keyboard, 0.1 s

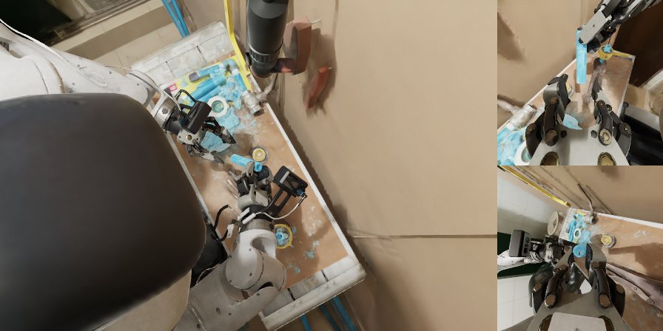R 12 896 152, -1 44 90, 65 69 -33, 21. L -53 939 196, 85 17 -49, -50 -1 -87, 41. Camera 1070, 0 99 17, 100 0 0

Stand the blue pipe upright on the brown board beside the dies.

R> d9 r2 k2 l3 x15 L> a13 f3 w15 q5 j3 x13
